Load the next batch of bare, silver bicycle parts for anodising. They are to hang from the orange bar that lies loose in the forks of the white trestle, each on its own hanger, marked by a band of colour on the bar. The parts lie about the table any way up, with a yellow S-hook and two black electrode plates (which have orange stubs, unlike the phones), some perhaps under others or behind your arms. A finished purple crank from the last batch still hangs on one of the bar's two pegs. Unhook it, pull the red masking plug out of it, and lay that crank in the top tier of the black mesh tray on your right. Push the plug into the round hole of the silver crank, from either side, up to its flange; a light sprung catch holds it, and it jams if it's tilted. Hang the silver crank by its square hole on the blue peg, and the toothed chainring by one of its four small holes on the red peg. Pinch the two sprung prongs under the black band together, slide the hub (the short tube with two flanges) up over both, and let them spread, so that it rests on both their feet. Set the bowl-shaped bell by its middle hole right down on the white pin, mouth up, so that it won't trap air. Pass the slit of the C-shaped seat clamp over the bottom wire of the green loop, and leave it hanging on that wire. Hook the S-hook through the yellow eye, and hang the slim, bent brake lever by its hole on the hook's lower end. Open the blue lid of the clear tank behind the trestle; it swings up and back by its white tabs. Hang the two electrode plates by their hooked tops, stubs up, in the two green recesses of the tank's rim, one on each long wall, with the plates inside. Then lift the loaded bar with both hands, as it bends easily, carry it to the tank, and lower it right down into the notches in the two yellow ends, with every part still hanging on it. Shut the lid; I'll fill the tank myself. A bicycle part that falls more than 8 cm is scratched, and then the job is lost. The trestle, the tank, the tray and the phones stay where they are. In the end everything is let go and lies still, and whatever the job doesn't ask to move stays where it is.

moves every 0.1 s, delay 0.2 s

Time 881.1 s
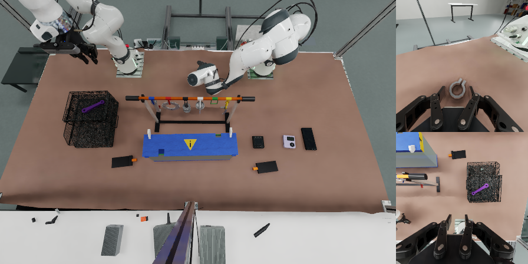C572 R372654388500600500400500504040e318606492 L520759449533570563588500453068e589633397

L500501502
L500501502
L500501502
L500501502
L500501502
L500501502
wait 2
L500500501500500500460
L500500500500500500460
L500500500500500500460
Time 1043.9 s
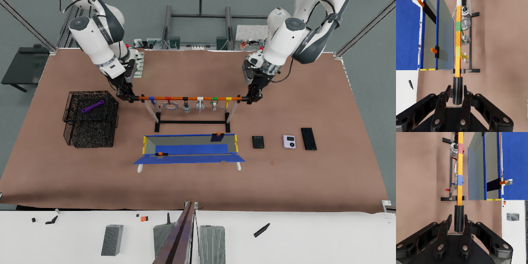C572 R413681354516595474497474403037e347590473 L562681348482595475503526596038e646591457

R501501497 L500502500
R501501497 L500502500
R501501497 L499502500
R501501497
R501501497
R501501497
R501502497
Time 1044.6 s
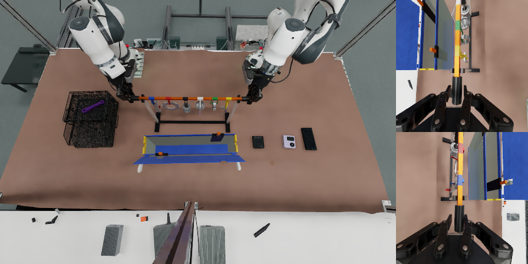C572 R413681353516595474497474403037e347590473 L562682348482595475503526597038e646591457

R500502498
R500502498
R500502498
R501502498500500500462 L500500500500500499462
R501502498500500500462 L500500500500500499462
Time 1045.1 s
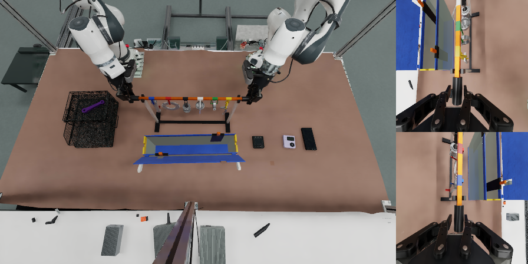C572 R413681353516595474497474403037e347590473 L562682348481595475503526596038e646591457

R501501499500500500463 L500500500500500499463
R500501500500500500473 L500500500500500499473
R500501500500500500473 L500500500500500499473
R500501500500500500473 L500500500500500499473
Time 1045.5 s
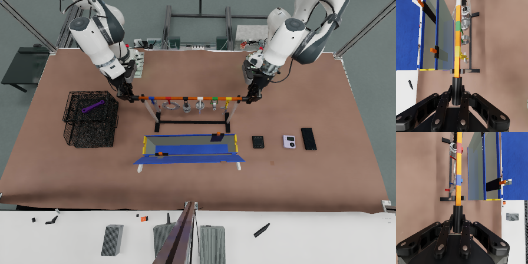C572 R413681353516595474497474404027e347590473 L562682348481595475503526596027e646591457

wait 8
R500499500 L500498500
R500497500 L500496500
R500492500 L500491500
R500486500 L500486500
R500478500 L500477499
R500470500 L500469499
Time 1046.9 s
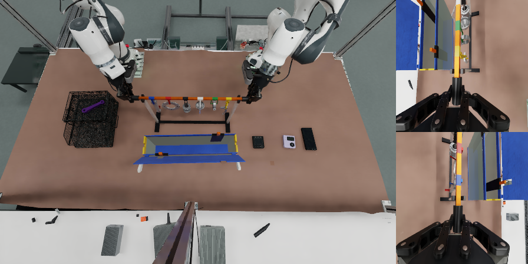C572 R413681353516595474497474404027e347590473 L562682348483595475503526597027e646591457

R500459500 L500462499
R500451500 L500456500
R501444501 L500452500499499503490
R501441503 L500449501499499504490
